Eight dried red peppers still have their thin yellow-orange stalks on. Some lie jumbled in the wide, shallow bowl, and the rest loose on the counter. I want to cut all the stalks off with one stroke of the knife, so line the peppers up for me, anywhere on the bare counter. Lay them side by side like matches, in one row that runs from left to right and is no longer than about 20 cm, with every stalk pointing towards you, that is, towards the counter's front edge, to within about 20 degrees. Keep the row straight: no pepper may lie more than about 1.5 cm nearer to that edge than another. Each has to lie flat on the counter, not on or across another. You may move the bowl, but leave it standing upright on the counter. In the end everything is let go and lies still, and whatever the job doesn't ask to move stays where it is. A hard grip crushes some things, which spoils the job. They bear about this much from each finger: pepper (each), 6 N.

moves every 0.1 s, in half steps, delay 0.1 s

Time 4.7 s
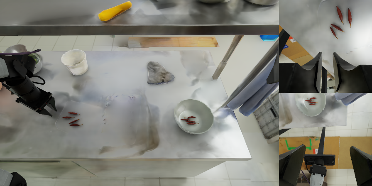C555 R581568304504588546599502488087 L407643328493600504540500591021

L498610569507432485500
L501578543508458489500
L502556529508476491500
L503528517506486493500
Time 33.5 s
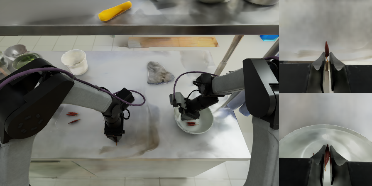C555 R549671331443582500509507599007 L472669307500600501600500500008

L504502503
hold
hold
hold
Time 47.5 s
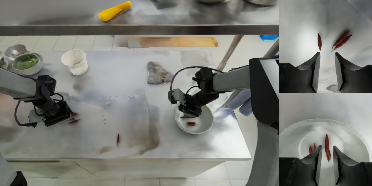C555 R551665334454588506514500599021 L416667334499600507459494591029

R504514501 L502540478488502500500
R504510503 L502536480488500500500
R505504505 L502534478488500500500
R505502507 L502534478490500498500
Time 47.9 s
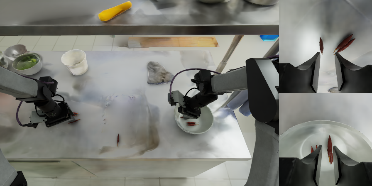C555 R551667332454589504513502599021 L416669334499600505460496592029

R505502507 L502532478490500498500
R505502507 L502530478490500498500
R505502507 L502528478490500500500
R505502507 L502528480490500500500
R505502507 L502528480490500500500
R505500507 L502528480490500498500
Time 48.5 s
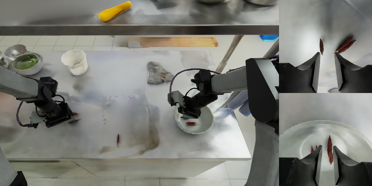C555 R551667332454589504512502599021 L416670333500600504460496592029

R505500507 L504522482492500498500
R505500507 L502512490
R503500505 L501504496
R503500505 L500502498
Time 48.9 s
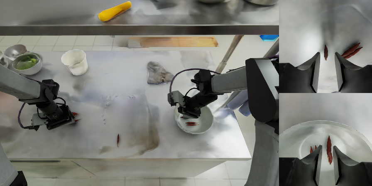C555 R551668333454589505512501599021 L416673331500600500460500592029

R504500503 L501502496
L501502496
hold
hold
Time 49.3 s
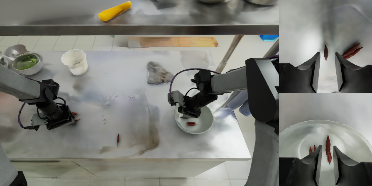C555 R551668333454589505512500599021 L416673331500600500460500592029

hold
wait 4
R499504504498500500500
R499510506
R499514506496498499500
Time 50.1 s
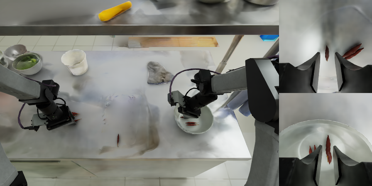C555 R551668333455589505512501599021 L416673331500600500460500592029

R500512510
R499506514
R500504510
R500502512500498500500
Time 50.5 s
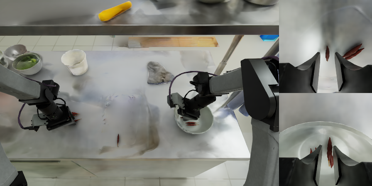C555 R551671332455589502512503599021 L416673331500600499460500592029

R500502512
R500502512
R500500510
R500498510
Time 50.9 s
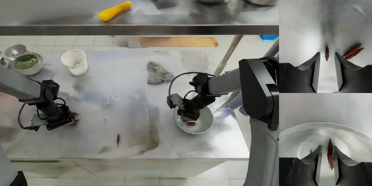C555 R551672332455589502512504599021 L416673331500600500460500592029

R500496512
R500496510
R500498510
R500496510
R498496510
R498496510
R499498506
hold
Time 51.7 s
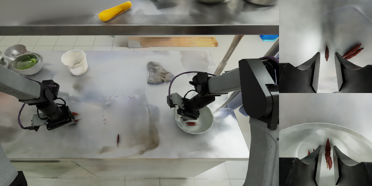C555 R551672333455589502511503599021 L416673331500600500460500592029

hold
hold
hold
R500500498498500502487 L500500502500500500479
R500500498498500502487 L500500502500500500479
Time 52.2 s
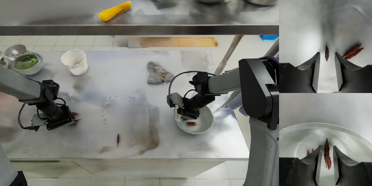C555 R551672333455589503511503599019 L416673331500600500460500592025

R500500498498500502492 L500500500500500500487
R499500496
R499500494
R497500493
R497500495
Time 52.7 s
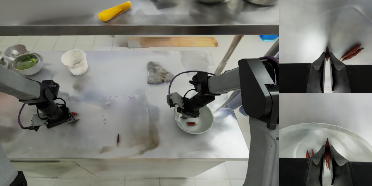C555 R551672334455589502511503599009 L416673331500600500460500592008

R499500496
R498500498
hold
R496494499 L500496502
R498488502502500500500 L499490504504500501500
R497480504504502501500 L499480506
R498470508508502502500 L499472506508500502500
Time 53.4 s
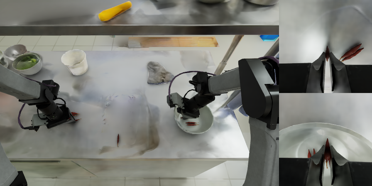C555 R551672333455589501511504599009 L416673331500600500460500592008

R498456508510504502500 L500458508512500500500
R498444508512504502500 L500446508514500501500
R498434508514506501500 L498438518518500502500
R498430510514506501500 L498436520520500502500
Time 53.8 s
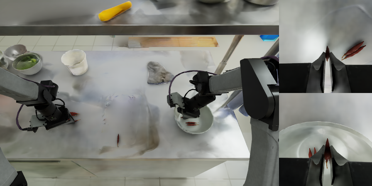C555 R551670333455589502511503599009 L417670329500600502460498592008

R499446506510506502500 L499452514514500501500
R500462502508506502500 L500468512510500502500
R498476498504506501500 L500478512508500502500
R498478498504506501500 L498480510506500501500
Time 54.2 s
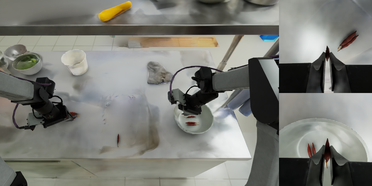C555 R551665334455589506511499599009 L416666330499600506460494592008

R499474504506506501500 L500480510506500501500
R499474504506506501500 L500480510506500501500
R499476506506504501500 L500482510506500499500
R498484508506502501500 L501486506
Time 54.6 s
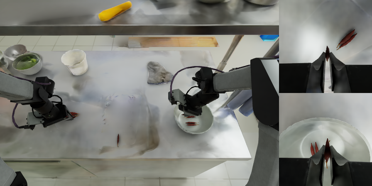C555 R551664333455589507513499599009 L416664331499600508460492591008

R499496506 L500494500
hold
R499502504
R499502504
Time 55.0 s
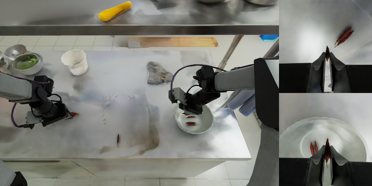C555 R551662333455589508514498599009 L416663332499600509460491591008

R499502504
hold
hold
hold
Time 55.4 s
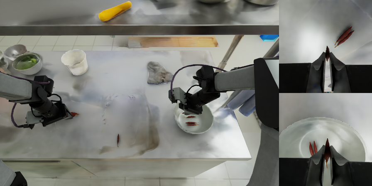C555 R551662334455589509514497599009 L416663332499600509460491591008

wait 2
R500490500
R500478500
R491450496498504500500
R481422494498510500500
R446418485498532500500
R413430474496550501500
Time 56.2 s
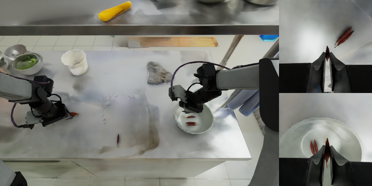C555 R550656334454588511517496599009 L416663332499600509460491591008

R377464454492574500500
R361490453490596498500
R354500464495614497500
R353494480500626498500
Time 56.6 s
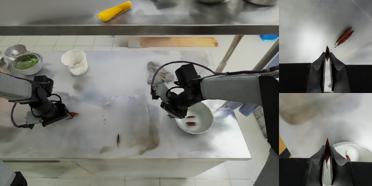C555 R527651323458589516541503591009 L416663332499600509460491591008

R355486491506634499500
R356486495508640502500
R357490501510638502500
R362504498510636500500
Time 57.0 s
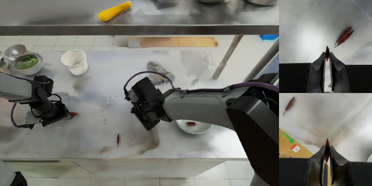C555 R499649314471590532580505560009 L416663332499600509460491591008

R402542492505620497500
R436570491504604493500
R485598501504576489500
R512610513507552487500
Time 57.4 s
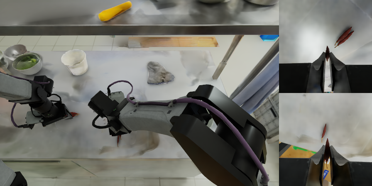C555 R475654310486590541598508516009 L416663332499600509460491591008

R522588521511534488500
R516566524512520490500
R507536528515514495500
R504520529515510495500
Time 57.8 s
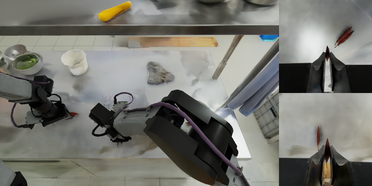C555 R477667309496591540600504501009 L416663332499600509460491591008

R509514526513508495500
R512516523512508492500
R512516521512506492500
R512516519512506490500
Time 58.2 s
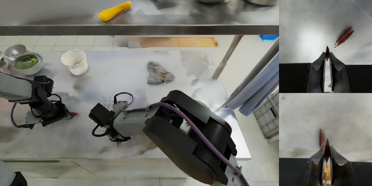C555 R476667310495591542600506500009 L416663332499600509460491591008

R512514519510506492500
R511508515507504493500
R503500513507502497500
R496494509
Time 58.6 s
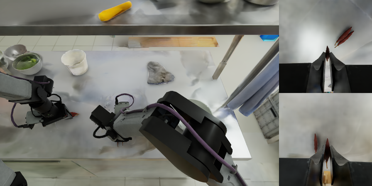C555 R478670311499589545600502498009 L416663332499600509460491591008

R495496505
R498496502
R498496502
R496498499
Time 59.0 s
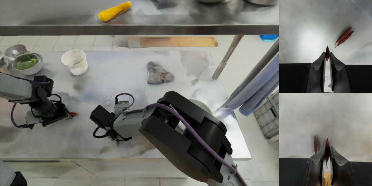C555 R478669312500588547600502497009 L416663332499600509460491591008

R496498499
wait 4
R498504500
R494508501
R494512501498500500500
R496516499
R503520496
R506520493495502497500
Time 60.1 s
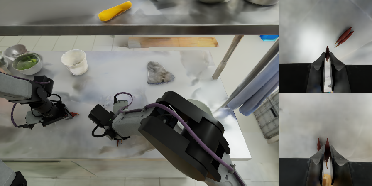C555 R477670313499588547600502497009 L416663332499600509460491591008

R505518495
R504516493
R506516491
R508516489
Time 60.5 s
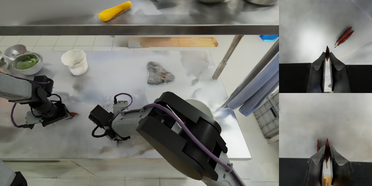C555 R477671313500588547600502497009 L416663332499600509460491591008

R508516491
R508514491
R506514491
R506514491
R506514491
R506512491
R504508493
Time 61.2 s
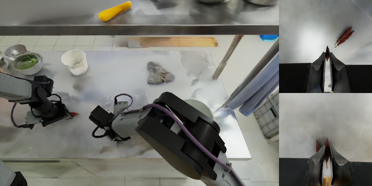C555 R477672313500589546600501497009 L416663332499600509460491591008

R503504495
R503504495
R503504495
R503504495
R503504495
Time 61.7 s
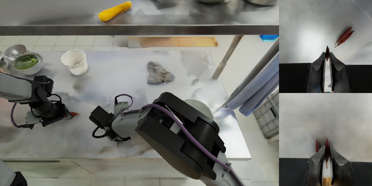C555 R477672313500589546600501497009 L416663332499600509460491591008

R503504495
R503504496
R503502496
hold
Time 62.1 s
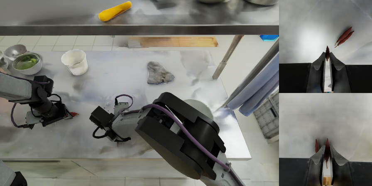C555 R477673312500589545600501497009 L416663332499600509460491591008

hold
hold
hold
R500500502500500498512
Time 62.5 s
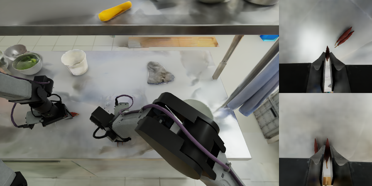C555 R478673312501589545600501497009 L416663332499600509460491591008

R500500502500500498512
R500498502500500498509
hold
R499496504
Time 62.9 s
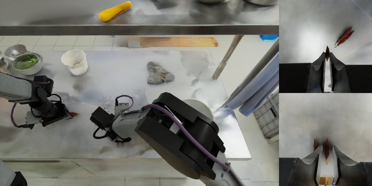C555 R478673312501589545600501497020 L416663332499600509460491591008

R497496504
R497496505
R497496505
R492482509 L500494500
R490470510 L500488500
R487436514 L502480500
R489406514 L502476500500502502500
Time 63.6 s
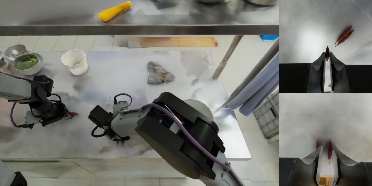C555 R476671313500589545600502497020 L416662331499600509460491591008

R520382512500512498500 L518482493498520502500
R549364512502522500500 L535490489498538502500
R604376519504546503500 L570496476497578504500
R651404529504568503500 L601496466497610504500
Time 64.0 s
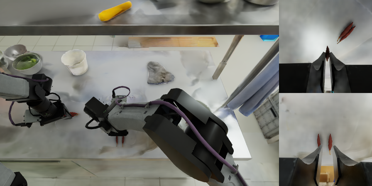C555 R477659314502590544600502492020 L418660330499600508469492595008

R698450530500586498500 L625496456497638504500
R712478529499594496500 L632494452497652504500
R706484530501596496500 L632494452497660504500
R696478532505596497500 L632496453499664506500
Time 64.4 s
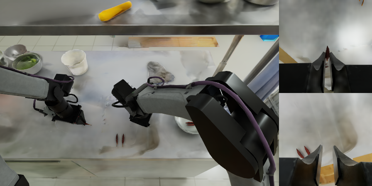C555 R504653321519590538588502452020 L437659322502600505533495594008

R689470536509596498500 L628502451498662508500
R687470534507596497500 L620512441496660509500
R688474530505594497500 L595528446496636511500
R685478524503592496500 L572540458498614512500
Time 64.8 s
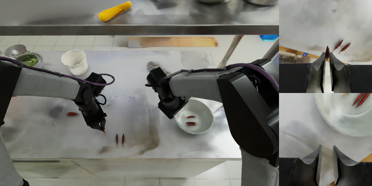C555 R533653330535590525553503415020 L459657315504600505592494540008

R653498519503578495500 L540560475498574510500
R625520519503564495500 L518574489498546508500
R577562503499540494500 L510564502501524504500
R543592490495524495500 L513550515506514499500
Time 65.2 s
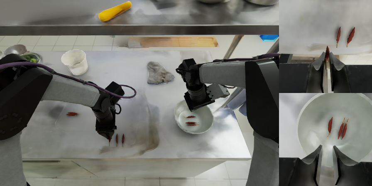C555 R558654336543590510513505401020 L465664308501600499600499503008

R518578493499510494500 L516532520509508498500
R511560496503506495500 L515526517507506497500
R509530496503502495500 L512526513504504501500
R509514496 L510526510504504501500
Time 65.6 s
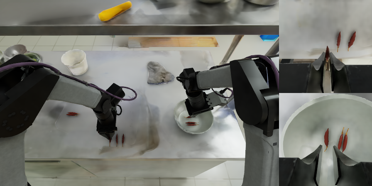C555 R561666336543590506507503400020 L465666309502600500600498500008

R510506490 L510526510504504501500
R511504486 L512524513506504501500
R513506484497502495500 L512518513
R511506484497502495500 L512508513506504499500
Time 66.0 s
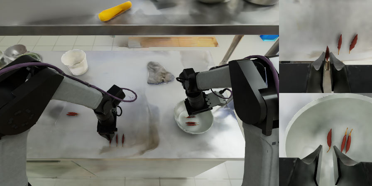C555 R561666337543590507506505400020 L465668309501600499600499500008

R509504486 L510502512
R506502489 L502500509
R505500495
hold
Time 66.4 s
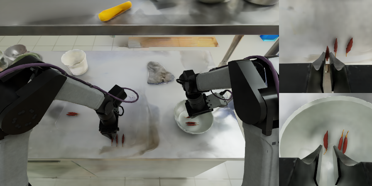C555 R562667335545589506506504400020 L467669310502600502600498498008

hold
hold
hold
hold
